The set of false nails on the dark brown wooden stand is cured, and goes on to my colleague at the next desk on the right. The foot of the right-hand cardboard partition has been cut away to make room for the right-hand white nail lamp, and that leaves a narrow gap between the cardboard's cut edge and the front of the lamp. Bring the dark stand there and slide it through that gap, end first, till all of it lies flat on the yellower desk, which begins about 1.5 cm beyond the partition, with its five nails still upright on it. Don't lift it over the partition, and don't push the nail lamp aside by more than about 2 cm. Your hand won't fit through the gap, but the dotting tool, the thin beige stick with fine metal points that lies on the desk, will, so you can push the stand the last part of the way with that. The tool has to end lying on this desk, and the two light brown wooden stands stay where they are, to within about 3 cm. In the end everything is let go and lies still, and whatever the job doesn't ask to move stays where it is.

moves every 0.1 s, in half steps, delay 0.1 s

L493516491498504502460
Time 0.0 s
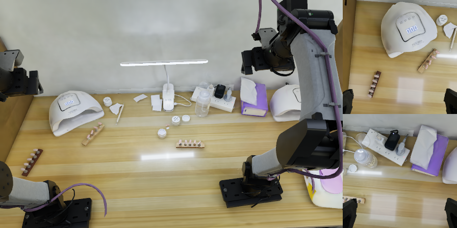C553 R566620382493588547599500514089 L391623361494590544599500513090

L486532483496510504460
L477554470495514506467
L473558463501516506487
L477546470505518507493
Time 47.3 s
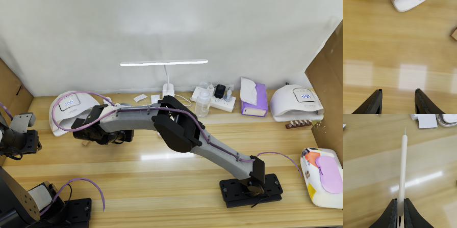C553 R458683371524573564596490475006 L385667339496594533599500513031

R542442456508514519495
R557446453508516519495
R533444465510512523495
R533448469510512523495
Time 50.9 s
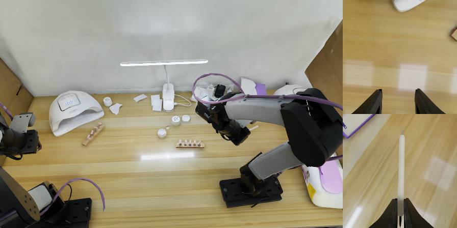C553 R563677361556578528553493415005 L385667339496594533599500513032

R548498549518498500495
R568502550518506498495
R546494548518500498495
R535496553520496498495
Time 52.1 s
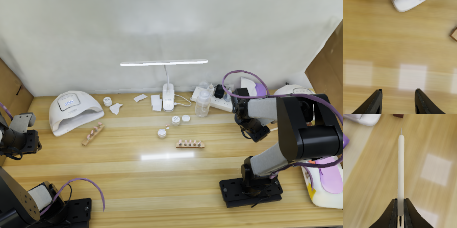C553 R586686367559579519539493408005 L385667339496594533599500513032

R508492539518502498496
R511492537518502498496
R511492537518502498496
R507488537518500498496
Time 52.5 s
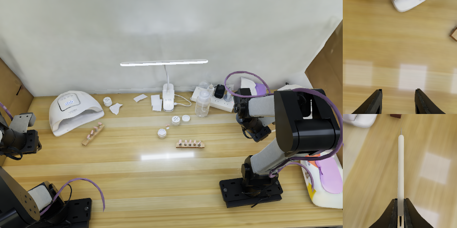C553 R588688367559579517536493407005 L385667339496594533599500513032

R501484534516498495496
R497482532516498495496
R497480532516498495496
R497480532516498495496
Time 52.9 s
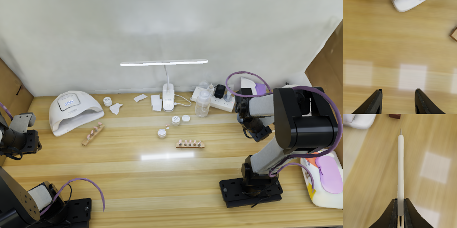C553 R589689368559579516535493407005 L385667339496594533599500513032

R499478532518498496496
R499480530516498495496
R500480524514498495496
R501484516510498497496
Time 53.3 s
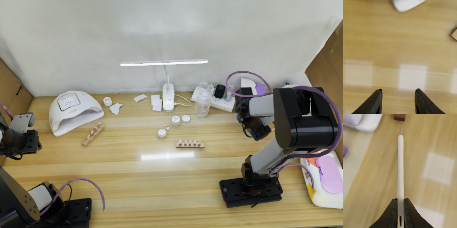C553 R589688370559578519535496406005 L385667339496594533599500513032

R503488510506500497496
R504492504
hold
hold
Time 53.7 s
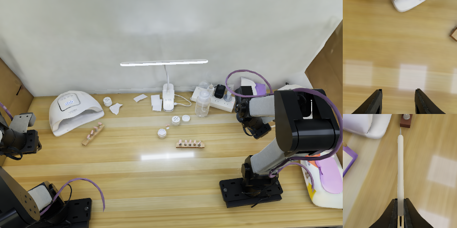C553 R589687372560577523536500407005 L385667339496594533599500513032

hold
hold
hold
hold
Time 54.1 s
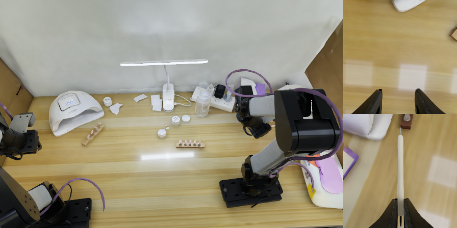C553 R589686372561576523535500406005 L385667339496594533599500513032

hold
R504518500
R506530503
R508540503
R512540499
R516532497
R518526500
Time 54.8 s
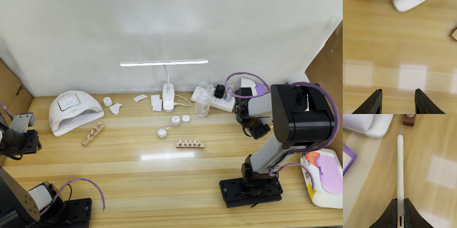C553 R590690373561576523536500407005 L385667339496594533599500513032

R512522499
R511522495
R511520495
R513520493496498504495
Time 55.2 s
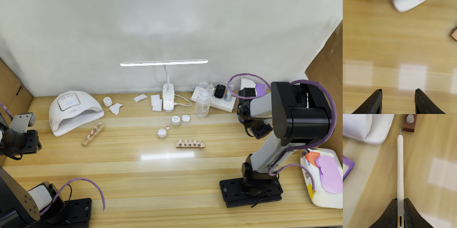C553 R593690374562575524535501406005 L385667339496594533599500513032

R509520493495498506495
R503522492495498506495
R497522492495496508495
R493522491497496508495
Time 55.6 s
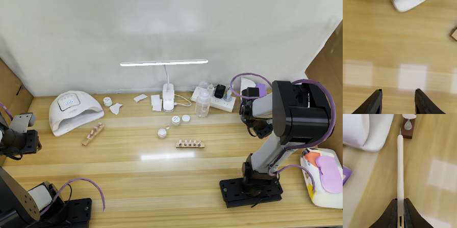C553 R595690375563574523535500406005 L385667339496594533599500513032

R493520491497498508495
R493520489497498508495
R493518489497498506495
R495518491497500506495
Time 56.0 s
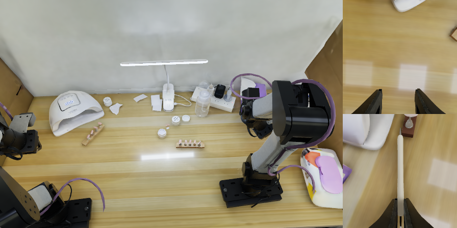C553 R595691375562575524536500407005 L385667339496594533599500513032

R496512496
R498506500
hold
hold
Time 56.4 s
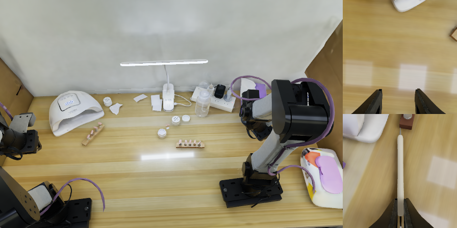C553 R595693373560577523536499407005 L385667339496594533599500513032

hold
R506500501500496500495
R512502503500494500495
R524502506500492500495
R529498511500492500495
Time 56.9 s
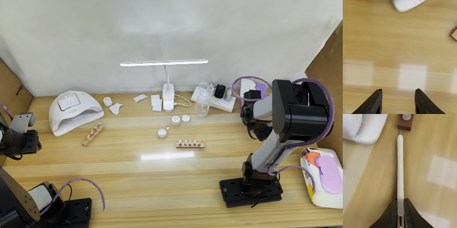C553 R596694373560577523536500407005 L385667339496594533599500513032

R533498511500492500495
R535498513500492498495
R537500513500492498495
R539500514498492498495
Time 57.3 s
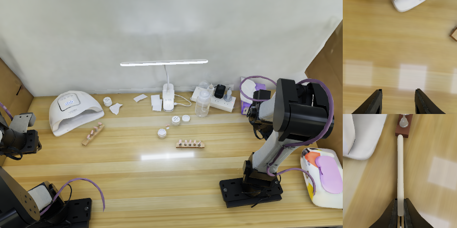C553 R602693374560577524537500407005 L385667339496594533599500513032

R541498516500494500495
R541498518500494500495
R542496520500494500496
R542496522500492500495
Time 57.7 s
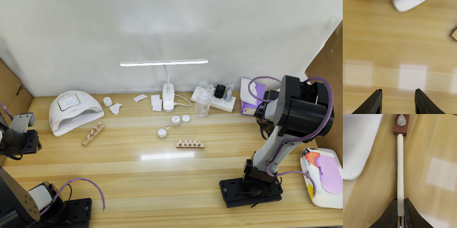C553 R609694374560577523536499407005 L385667339496594533599500513032

R542494522502494500495
R542494524502494500495
R542494524502494500495
R544494524502494498495
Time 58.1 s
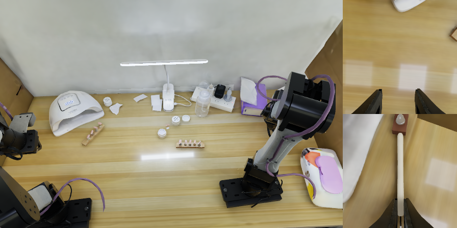C553 R616694374560577522536499407005 L385667339496594533599500513032

R546494524502494498495
R544492524502494498495
R532492523504494498495
R528492521504494498495
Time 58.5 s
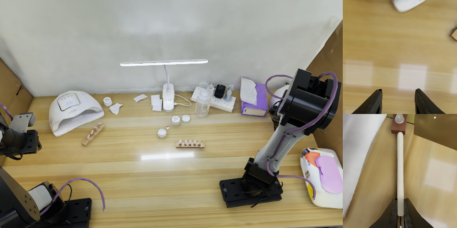C553 R623695375560577521535498406005 L385667339496594533599500513032

R526492520504494498495
R530492521504496498495
R526492520
R522492520
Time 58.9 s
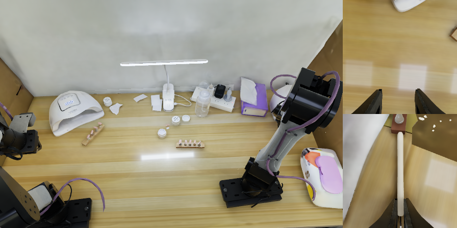C553 R626695376560577522536499407005 L385667339496594533599500513032

R522492518
R525492516502498498495
R525492514
R519490516
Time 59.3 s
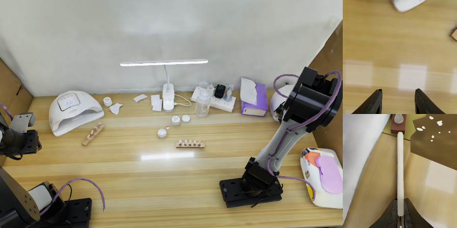C553 R629695376560577522536499407005 L385667339496594533599500513032

R511492515
R509492515
R507492515
R507492515
R507490515
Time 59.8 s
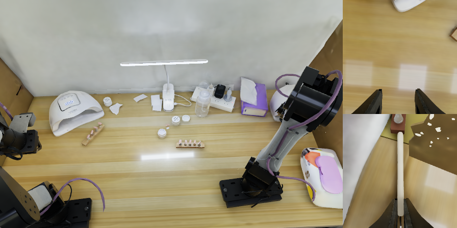C553 R630695376560577522536499407005 L385667339496594533599500513032

R507492513
R503496508
hold
hold
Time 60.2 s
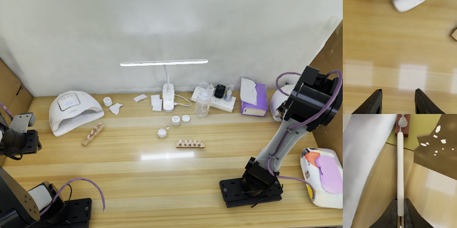C553 R631694378560577523536500407005 L385667339496594533599500513032

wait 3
R483496486502508498495
R468494473502514498495
R449494461502514496495
R443490461503512494495
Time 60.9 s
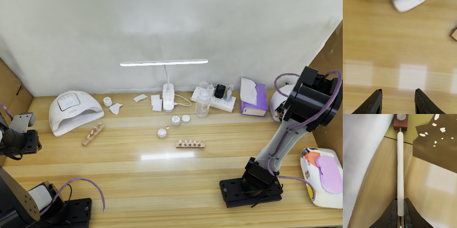C553 R628694376560577522535500406005 L385667339496594533599500513032

R451490465503512494495
R471492471501512494495
R476496474501510494495
R478498474501508494495
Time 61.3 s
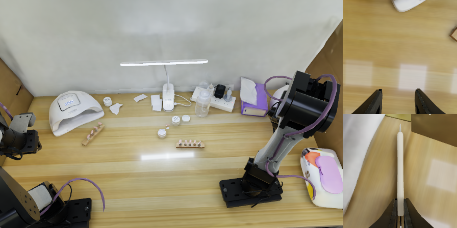C553 R620694374561576522534501406005 L385667339496594533599500513032

R476500476501506494495
R482496480501506494495
R486494483503506494495
R491494485503506494495
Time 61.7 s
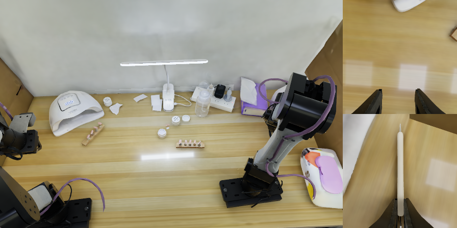C553 R617695372561576522534500406005 L385667339496594533599500513032

R491496487503502494495
R489496491503498492495
R489496493503496492495
R491496493501498494495
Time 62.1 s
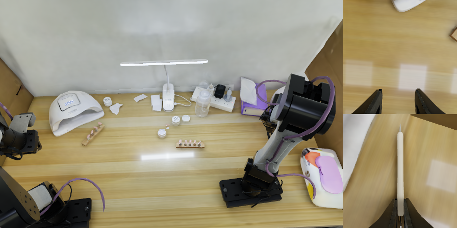C553 R615695372562575523535500406005 L385667339496594533599500513032

R495496491
R497496492
R499496490
R499496490
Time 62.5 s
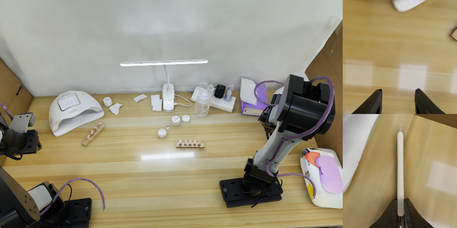C553 R614695372562575525536501407005 L385667339496594533599500513032

R499496490
R501496492
R503498494
hold
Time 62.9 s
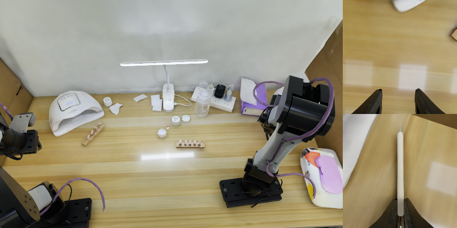C553 R614695371563574524536500407005 L385667339496594533599500513032

hold
R500500500500500500517
R500500500500500500518
R500500500500500500514
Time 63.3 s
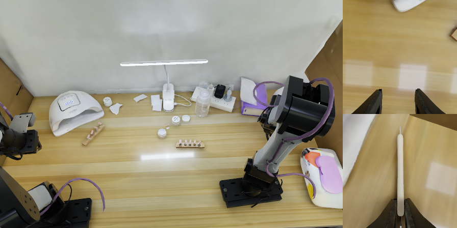C553 R614695371563574524536499407014 L385667339496594533599500513032

hold
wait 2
R496484500
R492468499
R488446497503500492500
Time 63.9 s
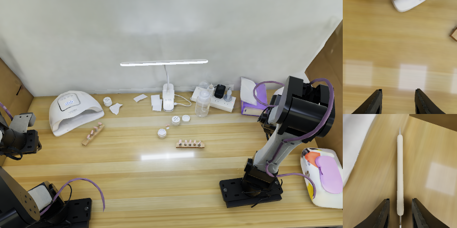C553 R614694371563574524536499407022 L385667339496594533599500513032

R486432495505500486500
R485428491504502482500
R487432485504504480500
R492462481497506486500
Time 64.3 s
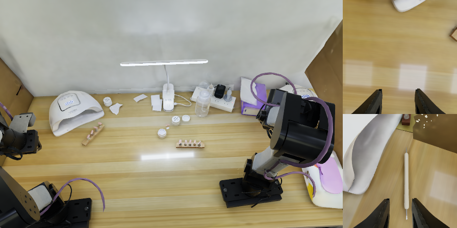C553 R612683372568567530538503407022 L385667339496594533599500513032

R498486482495506493500
R501506484492506499500
R501508490494504501500
R501504494
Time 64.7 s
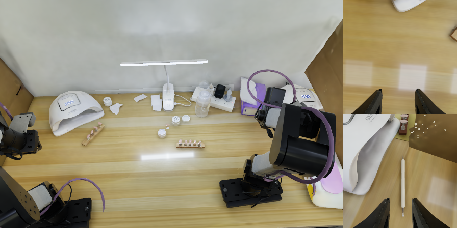C553 R610678370572563529537501407022 L385667339496594533599500513032

R500504496
hold
hold
hold
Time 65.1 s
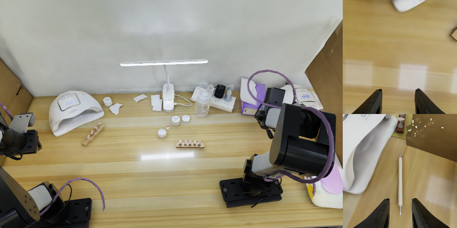C553 R610678369572564527536499407022 L385667339496594533599500513032

R502498504
R502496504
R502496504
R502496504
R502496504
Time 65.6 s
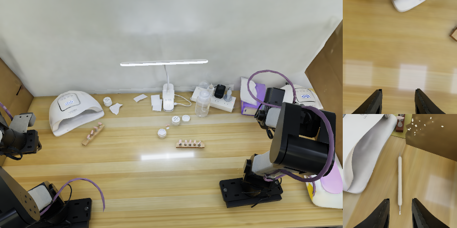C553 R610679369572564527536499407022 L385667339496594533599500513032

hold
hold
hold
hold
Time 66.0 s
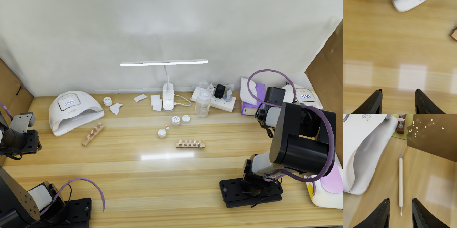C553 R610678370572564527536500407022 L385667339496594533599500513032

hold
hold
hold
hold
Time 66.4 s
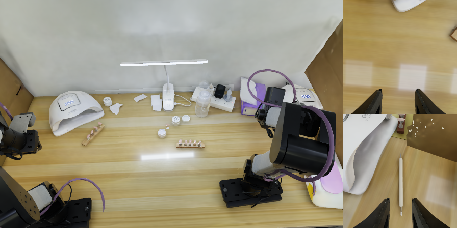C553 R610678370572564527536500407022 L385667339496594533599500513032

hold
hold
hold
hold
